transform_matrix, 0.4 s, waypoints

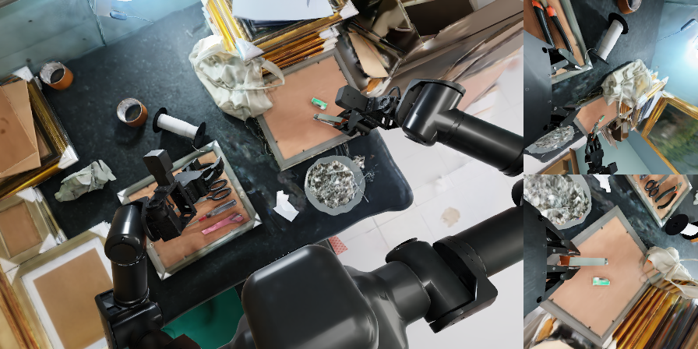R 380 -347 87, 31 30 -90, 71 -70 1, 21. L 420 58 178, 49 -61 -62, -41 -79 46, 71. Camera 225 -3 967, 13 -7 -99, -43 -90 0
right matrix: 0.629 0.714 0.306 0.380 0.649 -0.700 0.299 -0.347 0.428 0.011 -0.904 0.087; gripper: 0.021
left matrix: 0.768 -0.411 0.492 0.420 -0.030 -0.789 -0.613 0.058 0.640 0.456 -0.618 0.178; gripper: 0.071

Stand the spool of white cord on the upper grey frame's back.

right matrix: 0.639 0.706 0.305 0.385 0.643 -0.708 0.293 -0.371 0.423 0.009 -0.906 0.058; gripper: 0.000
left matrix: 0.904 0.151 0.400 0.504 0.353 -0.792 -0.498 0.110 0.242 0.591 -0.770 0.166; gripper: 0.072
